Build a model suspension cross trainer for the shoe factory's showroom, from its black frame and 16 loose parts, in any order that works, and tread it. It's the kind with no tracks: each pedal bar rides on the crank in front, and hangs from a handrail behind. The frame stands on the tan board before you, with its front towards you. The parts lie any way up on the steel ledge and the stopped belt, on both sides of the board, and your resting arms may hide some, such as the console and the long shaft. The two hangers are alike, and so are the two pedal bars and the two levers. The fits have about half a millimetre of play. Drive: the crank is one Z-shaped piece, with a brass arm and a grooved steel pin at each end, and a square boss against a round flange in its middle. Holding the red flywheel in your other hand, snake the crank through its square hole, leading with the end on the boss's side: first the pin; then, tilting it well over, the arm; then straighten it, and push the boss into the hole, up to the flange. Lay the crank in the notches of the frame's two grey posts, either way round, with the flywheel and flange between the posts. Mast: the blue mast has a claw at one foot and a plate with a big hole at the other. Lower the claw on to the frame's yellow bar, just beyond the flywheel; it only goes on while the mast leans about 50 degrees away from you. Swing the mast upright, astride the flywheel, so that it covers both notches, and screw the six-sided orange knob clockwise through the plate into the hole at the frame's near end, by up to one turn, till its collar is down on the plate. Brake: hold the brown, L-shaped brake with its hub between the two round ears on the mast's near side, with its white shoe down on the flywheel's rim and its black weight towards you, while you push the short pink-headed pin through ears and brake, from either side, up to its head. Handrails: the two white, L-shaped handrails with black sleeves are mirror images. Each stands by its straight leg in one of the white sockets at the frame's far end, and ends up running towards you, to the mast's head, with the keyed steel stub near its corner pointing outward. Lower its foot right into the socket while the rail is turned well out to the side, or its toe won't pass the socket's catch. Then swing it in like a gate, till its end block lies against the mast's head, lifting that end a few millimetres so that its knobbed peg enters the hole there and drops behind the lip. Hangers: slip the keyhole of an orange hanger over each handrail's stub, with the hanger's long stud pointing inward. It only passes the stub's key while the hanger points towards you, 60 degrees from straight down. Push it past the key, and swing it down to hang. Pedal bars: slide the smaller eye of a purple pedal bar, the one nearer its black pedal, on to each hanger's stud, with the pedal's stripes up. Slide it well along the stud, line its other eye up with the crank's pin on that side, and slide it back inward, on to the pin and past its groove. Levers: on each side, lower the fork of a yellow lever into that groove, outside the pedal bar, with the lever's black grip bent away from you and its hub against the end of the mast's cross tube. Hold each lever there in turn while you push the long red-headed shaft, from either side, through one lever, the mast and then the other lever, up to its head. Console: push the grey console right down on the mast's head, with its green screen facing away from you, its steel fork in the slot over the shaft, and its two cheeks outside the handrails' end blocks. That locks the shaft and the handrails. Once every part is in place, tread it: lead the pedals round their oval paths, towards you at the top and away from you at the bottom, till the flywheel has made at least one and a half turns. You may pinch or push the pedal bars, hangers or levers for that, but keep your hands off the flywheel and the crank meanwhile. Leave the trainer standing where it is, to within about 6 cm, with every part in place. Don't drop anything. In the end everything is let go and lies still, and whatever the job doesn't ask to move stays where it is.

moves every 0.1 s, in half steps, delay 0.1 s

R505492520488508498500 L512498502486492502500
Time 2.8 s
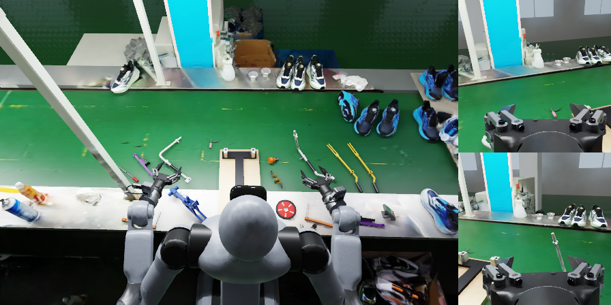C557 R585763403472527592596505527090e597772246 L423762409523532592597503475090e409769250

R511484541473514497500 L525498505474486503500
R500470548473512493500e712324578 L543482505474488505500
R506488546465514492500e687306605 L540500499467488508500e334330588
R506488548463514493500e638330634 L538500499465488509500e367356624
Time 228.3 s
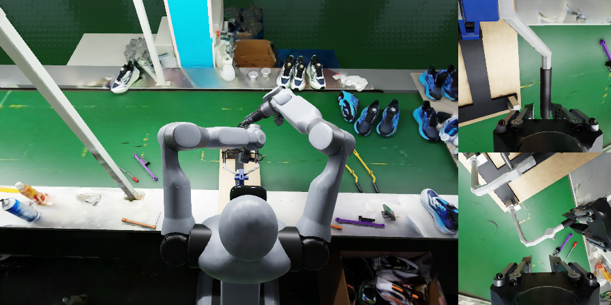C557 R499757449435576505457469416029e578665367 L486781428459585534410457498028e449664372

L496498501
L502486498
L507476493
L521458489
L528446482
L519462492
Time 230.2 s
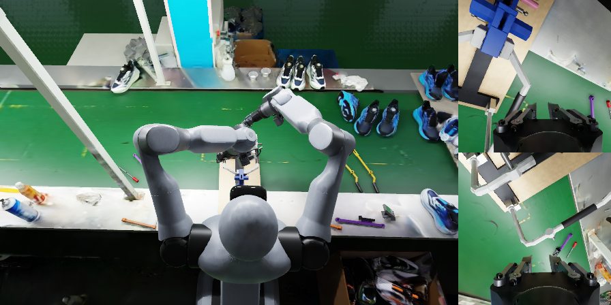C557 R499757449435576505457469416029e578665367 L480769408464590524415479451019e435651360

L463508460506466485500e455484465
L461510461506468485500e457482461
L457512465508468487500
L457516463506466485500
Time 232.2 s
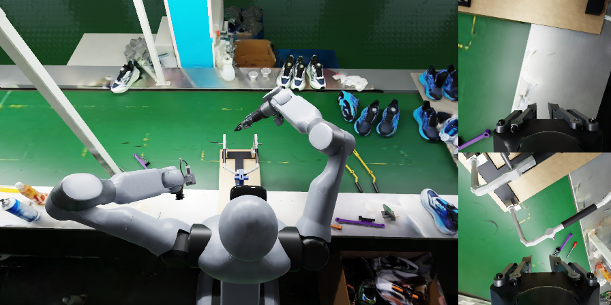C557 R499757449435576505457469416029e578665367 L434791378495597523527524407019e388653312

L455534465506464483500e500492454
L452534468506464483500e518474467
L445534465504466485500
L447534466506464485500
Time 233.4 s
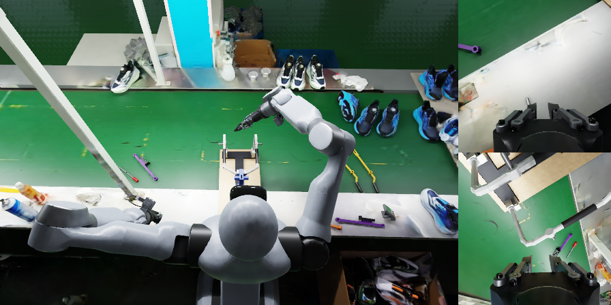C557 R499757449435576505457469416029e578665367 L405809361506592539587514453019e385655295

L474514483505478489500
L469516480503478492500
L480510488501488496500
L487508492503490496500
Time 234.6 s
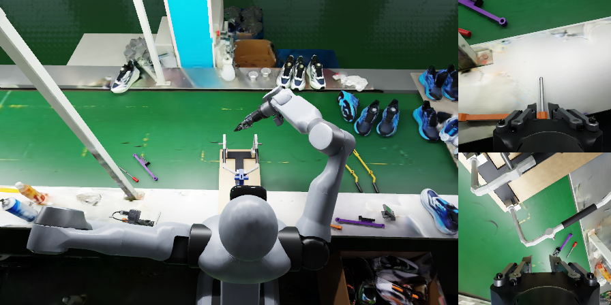C557 R499757449435576505457469416029e578665367 L393815353505589545598504479019e382659293

hold
hold
hold
L506526517
L510552529
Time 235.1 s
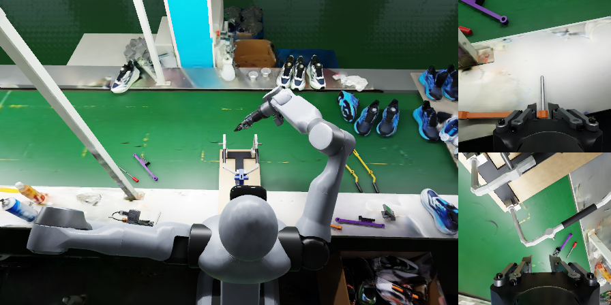C557 R499757449435576505457469416029e578665367 L393816353505590544598504480019e381660293

L509546525
L503540520498500502500
L501542522
L504534518
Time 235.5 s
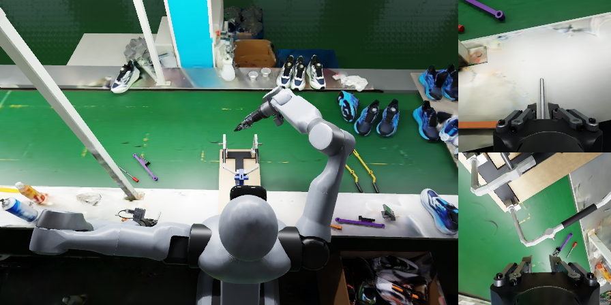C557 R499757449435576505457469416029e578665367 L394824357504590544598505481019e375670295

L499522510
L497512504
L498506502
L498504498
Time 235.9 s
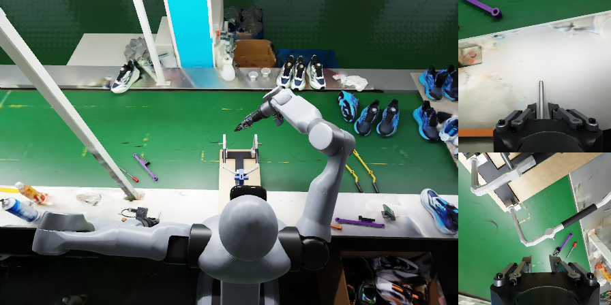C557 R499757449435576505457469416029e578665367 L395829360505590544598505481019e372676296

L498504498
L498502498500500500481
L498502498500500500481
L498502498500502500490
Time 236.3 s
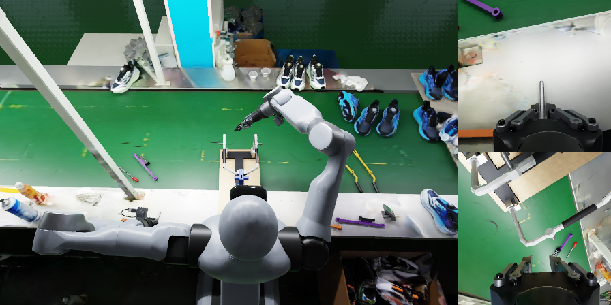C557 R499757449435576505457469416029e578665367 L395829361504590544598505481011e372676296

L499502496500502500494
L499502496498500500494
L498502496498500500494
L498492496
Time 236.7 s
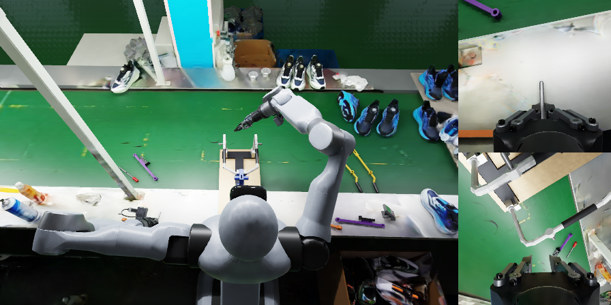C557 R499757449435576505457469416029e578665367 L395829361505590544598505480007e372676296

L499482496
L500462498
L502446502
L500438502
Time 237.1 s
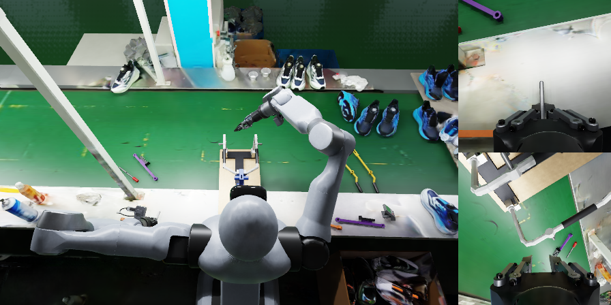C557 R499757449435576505457469416029e578665367 L395824360505590543598504480008e375671295

L502438502
L502462502
L502488502
hold
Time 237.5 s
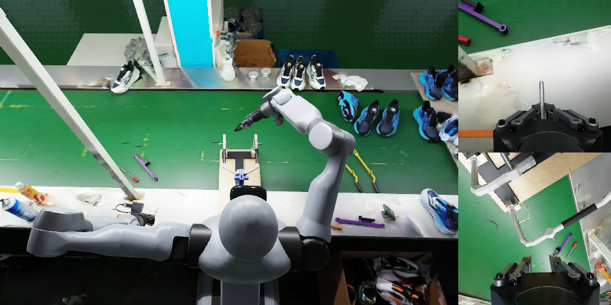C557 R499757449435576505457469416029e578665367 L395814360504590543598505480008e380661292

hold
hold
L528494515504512501494
L552488530509522505494
L552490530508520503494
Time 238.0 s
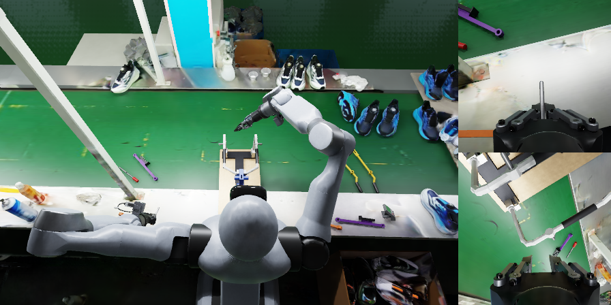C557 R499757449435576505457469416029e578665367 L398813362506589545596507475008e380662293

L554490527506522503494
L556488531509526505494
L554490527508522503494
L552492526506520503494
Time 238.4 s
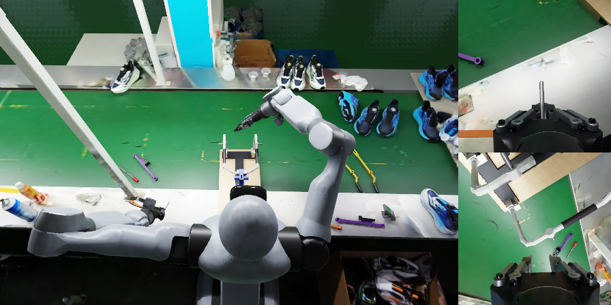C557 R499757449435576505457469416029e578665367 L408811369510587549591511461008e379664293

L558488531509524505494
L552488528509522505494
L552490528506522503494
L559488533509526505494
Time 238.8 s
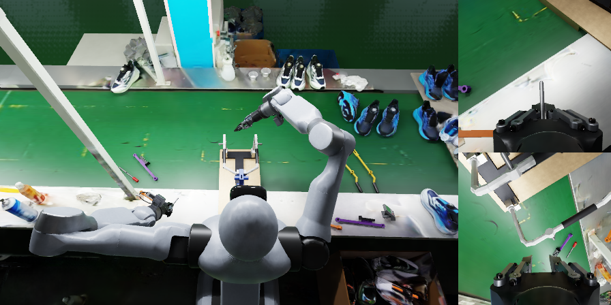C557 R499757449435576505457469416029e578665367 L421808375516584552582517446008e376668295

L552488530508522503494
L552490528508522503494
L558490531509526505494
L552490528506520503494
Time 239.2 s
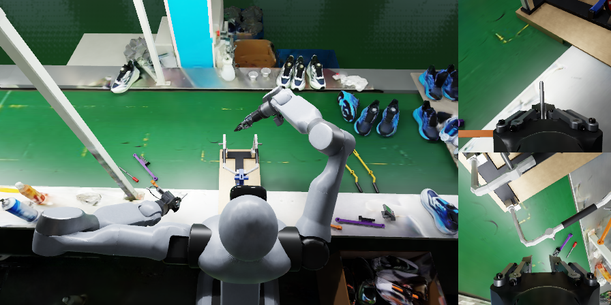C557 R499757449435576505457469416029e578665367 L432806382522582553571524434008e373674296

L552488530508520503494
L561486533509526505494
L552488528506522503494
L548488530508522503494
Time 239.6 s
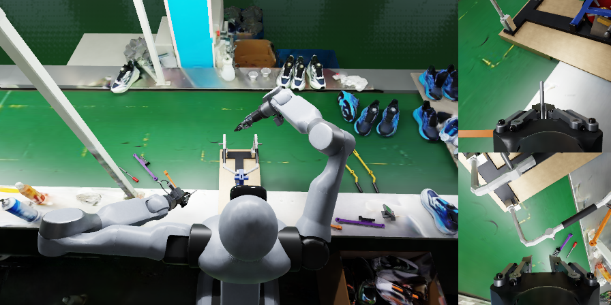C557 R499757449435576505457469416029e578665367 L444803387529580553558530424008e369684298

L555490533511524505494
L548488530508520503494
L548488532508520503494
L553488538511524507494
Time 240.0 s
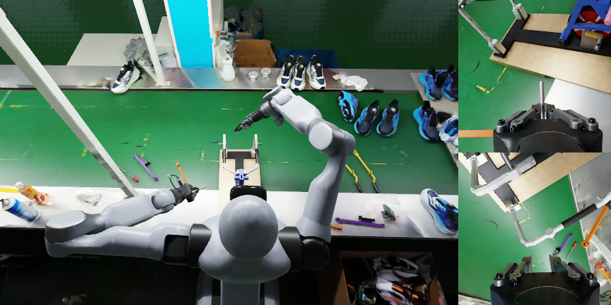C557 R499757449435576505457469416029e578665367 L455801393535577553544536418008e366696300

L548488530508520503494
L538488527506514501494
L534490528506514503494
L540486529508516501494
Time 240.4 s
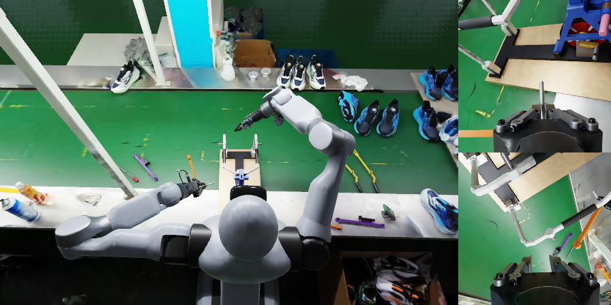C557 R499757449435576505457469416029e578665367 L465799398540576551530542414008e366714301

L538488529508516501494
L544486533508520503494e519594524
L549488534509522505494e525592535
L545484535508518503494
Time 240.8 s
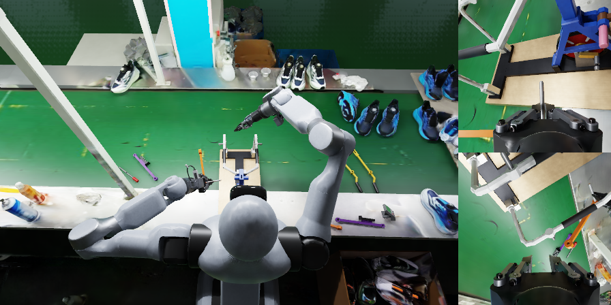C557 R499757449435576505457469416029e578665367 L475797402545575549516547413008e368731305

L525490523504510501494
L522494515502506500494
L524498511502506502494
L525498509502506502494
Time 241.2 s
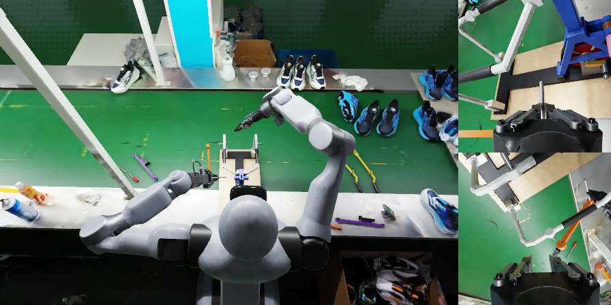C557 R499757449435576505457469416029e578665367 L482795406548574547508550414007e371740311

L519498508
L515498508502502500494
L513498506502504500494
L513500504
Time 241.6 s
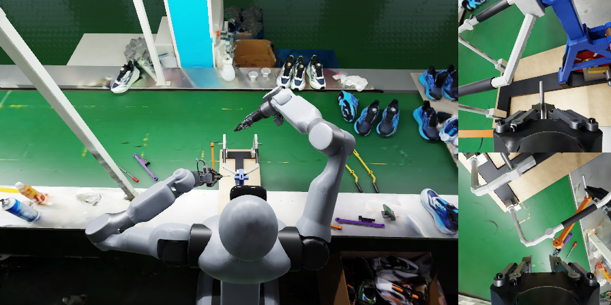C557 R499757449435576505457469416029e578665367 L486795407549573547505551414008e374744314

L513498506502504502494
L513498506
L507500505
hold
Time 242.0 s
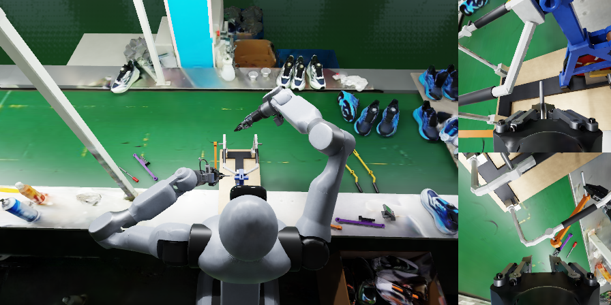C557 R499757449435576505457469416029e578665367 L489794408550573546503552415008e375746316

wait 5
L502498502
L506498501
L508498499
L508498499
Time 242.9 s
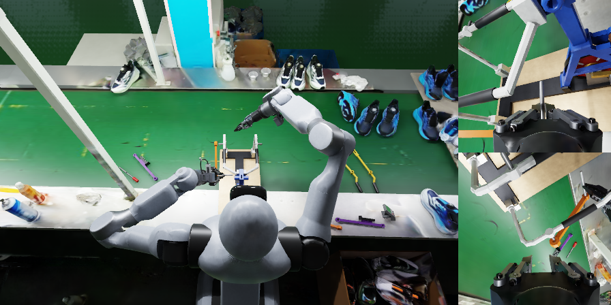C557 R499757449435576505457469416029e578665367 L489795408550573546503552415008e376747317

L508498499
L508498499
L508500497
L508498499
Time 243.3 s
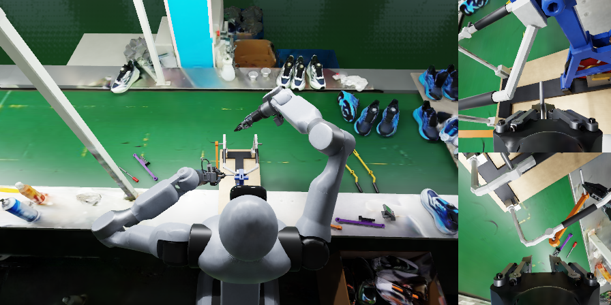C557 R499757449435576505457469416029e578665367 L490795408550573546503552415008e376748318

L508498499
L508498499
L508500497
L508500497
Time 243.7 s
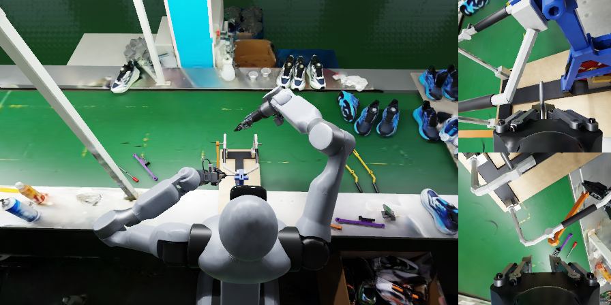C557 R499757449435576505457469416029e578665367 L491795409550573547503552415008e377749319

L510498497
L512498497
L514498496
L513500494
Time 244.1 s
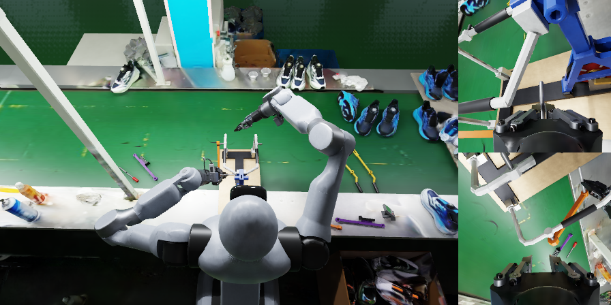C557 R499757449435576505457469416029e578665367 L493794409549573547504552415008e378750320

L511500495
L510498499
L512498498
L510500499504500499494
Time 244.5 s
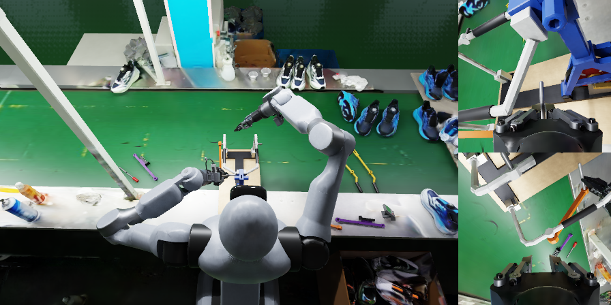C557 R499757449435576505457469416029e578665367 L495794408550573546503552415007e379751321

L510500499
L512500497504500501494
L508498499
L506496497
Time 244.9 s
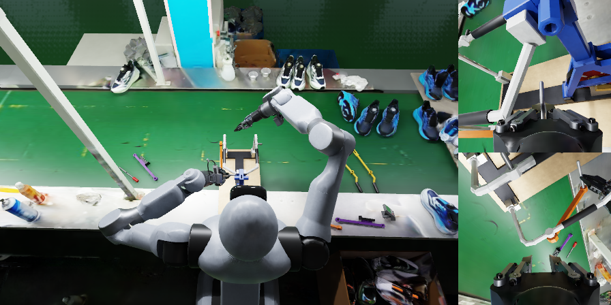C557 R499757449435576505457469416029e578665367 L496795409549573548503554416007e380752322

L504496498
L504496498
L502496500
L502496500
L504498499
L502498500
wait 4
L499512508512502498494
L496526517524502501494
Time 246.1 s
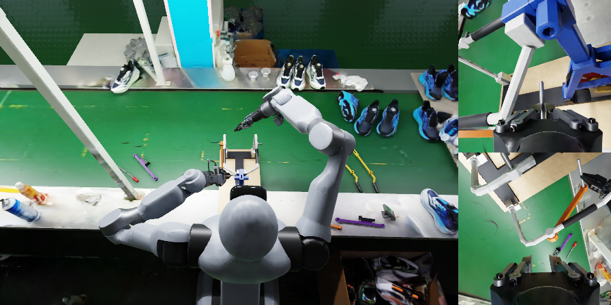C557 R499757449435576505457469416029e578665367 L497795409550571550503556417008e380752321

L493540521529500502494
L497542525532500500494
L496544533534498500494
L497544537533498502494
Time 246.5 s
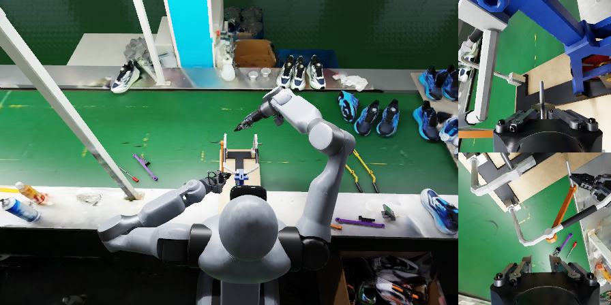C557 R499757449435576505457469416029e578665367 L497800414550558564502574432007e379755315

L495542541526498501494e521540477
L496540545522498501494e526542483
L492538549520498501494
L492534549518498500494
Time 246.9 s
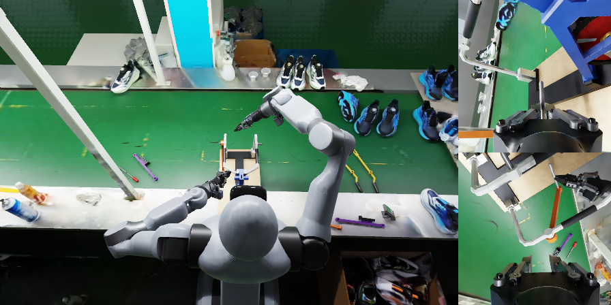C557 R499757449435576505457469416029e578665367 L497807423550543575502586449007e383762312

L490530552514498502494
L490528552509498505494
L492518535
L494512531502500502494
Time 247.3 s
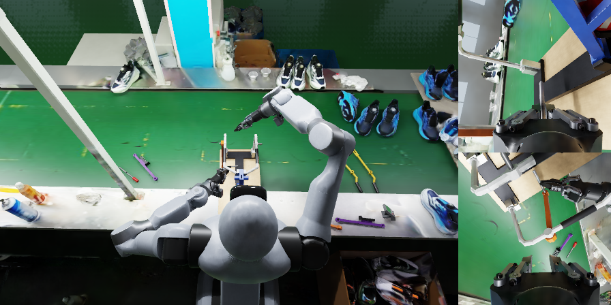C557 R499757449435576505457469416029e578665367 L496811432549537579501590457008e387766314

L494510533504500501494
L494510531
L495508525502498502494
L495506523
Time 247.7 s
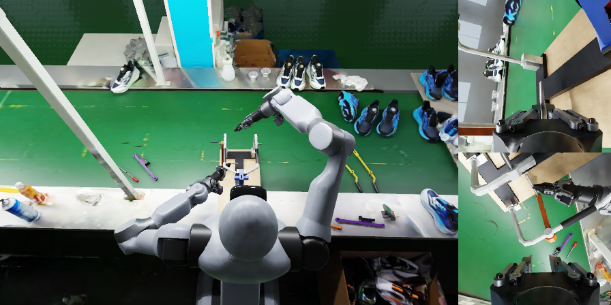C557 R499757449435576505457469416029e578665367 L496812438549535580500591459008e389768316

L495506521502500502494
L496504519
L495504511
L497504510
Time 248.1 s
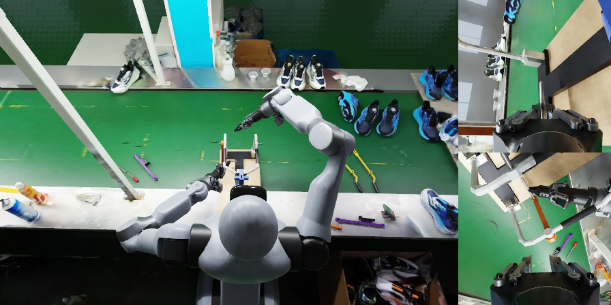C557 R499757449435576505457469416029e578665367 L496813441549535580500592461008e391768318

L498504514
L496504517500498502494
L497502510
L497502504
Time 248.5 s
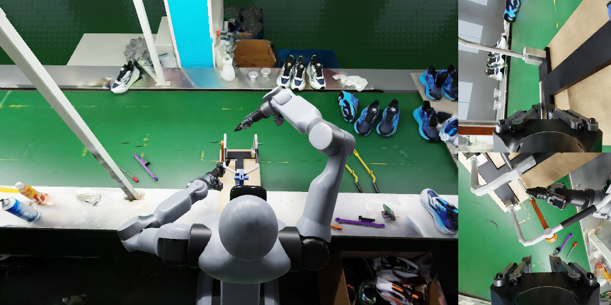C557 R499757449435576505457469416029e578665367 L495813443549534580500592461008e391769319

L498502502
L498502500
L498502500
L498502502
L498502500
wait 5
L498502500500500500514
L498502500500500500513
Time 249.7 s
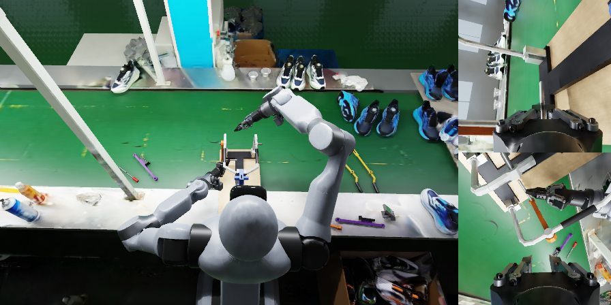C557 R499757449435576505457469416029e578665367 L495813444548535581499592461008e392769319

L500502500500500500510
hold
hold
hold
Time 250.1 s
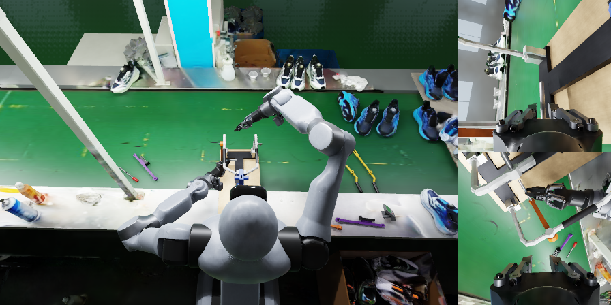C557 R499757449435576505457469416029e578665367 L495813444548535581499592461018e391769319

hold
L495498493
L492494487
L492496487
L495494489
L492494487
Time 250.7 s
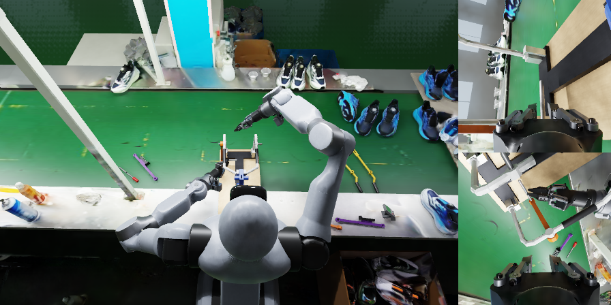C557 R499757449435576505457469416029e578665367 L494813442548534581499592461019e390768318

L492494487
L492496487
L492494487
L495496491
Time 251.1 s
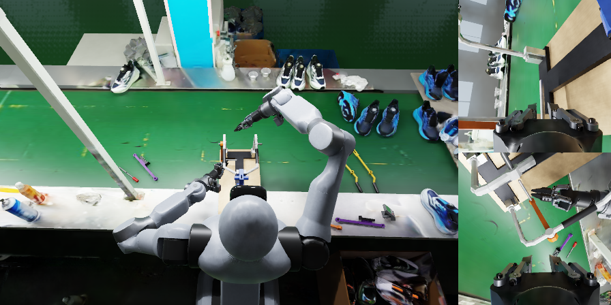C557 R499757449435576505457469416029e578665367 L492811440548535581499592461019e388766316

L499498494
hold
hold
hold
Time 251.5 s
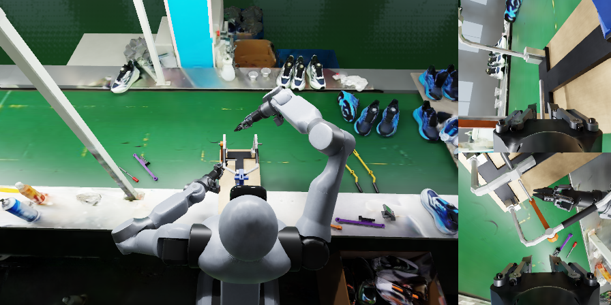C557 R499757449435576505457469416029e578665367 L492811439548535581499592461019e387765315

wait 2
R530492498499498490492 L492478485501504506500
R560486496497494480492 L484456468503510510500
R571476503501494476494 L481440462507514509500
R567488491501496476500 L481442464505514509500
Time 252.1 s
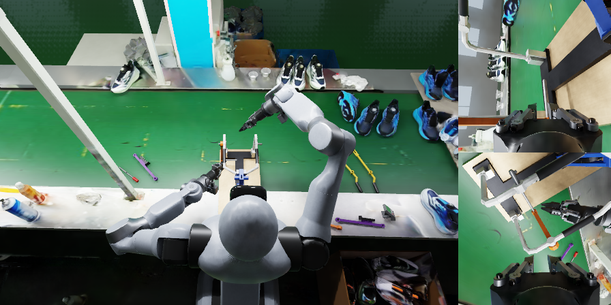C557 R506757448441580502457470415023e577664366 L490807436549536579495592462019e384761314

R565500476499496478500 L482442468505514511500
R564510466497494478500e511476478 L482438472507514511500
R540508479498498486500e513488488 L490460485505510507500
R529510474498498488500 L489458493505510507500
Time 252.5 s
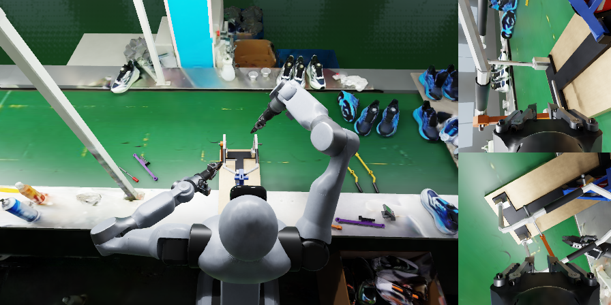C557 R521756444456590500455478414022e577658362 L486795428555536576484593467019e375747311

R541520460500496484500 L485444490505514511500
R553524455500496482500 L477428493508516513500
R534516469498496488500 L490454497505510507500
R528520468499496490500 L491458505505510509500
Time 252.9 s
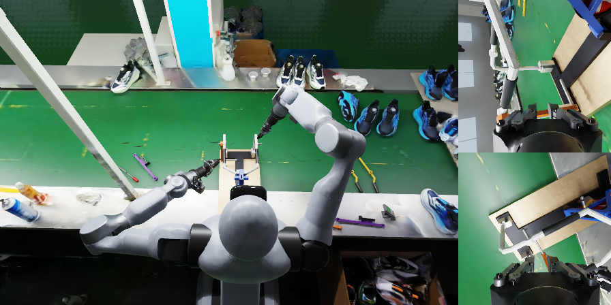C557 R530759438466594499455483413022e579654358 L483785426559538571474593472019e370738310

R539528457498496486500 L492448503505514511500
R548532448498496484500 L483430512510516513500
R528520466499498490500 L491456509507510509500
R526522464499498490500 L494460517507508509500e503504506
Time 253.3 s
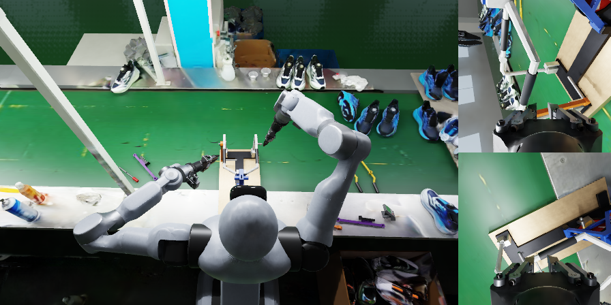C557 R537764430474597498456486412022e580650354 L481776425563540567465591479019e369732310

R537530457498498486500 L500458516506514513500
R544536446496496484500 L499444524508516513500
R526522464499498490500 L497462521507510507500
R524522465499498492500 L507466523507508507500
